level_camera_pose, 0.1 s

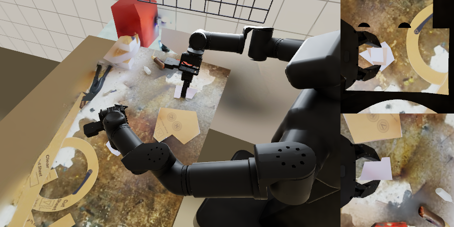R 81 936 793, -6 100 1, 29 1 96, 73. L -240 931 478, 0 100 0, -31 0 95, 71. Camera 942, 0 82 57, 100 0 0
R520734448494600501529501596073 L440733370500600500469500595071

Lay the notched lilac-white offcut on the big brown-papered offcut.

R520734448494600501529501596057 L440733370500600500469500595055
